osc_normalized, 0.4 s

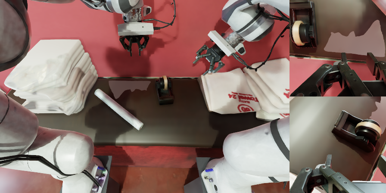R 465 -240 241, -9 55 -83, 83 50 25, 80. L 489 95 322, 1 1 -100, -11 99 0, 38. Camera -117 28 728, 63 3 -78, 2 -100 -2

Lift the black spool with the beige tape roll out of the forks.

[0.165, 0.165, -0.209, 0.251, 0.282, -0.286, -0.82, 0.000, 0.000, 0.000, 0.000, 0.000, 0.000, 0.14]
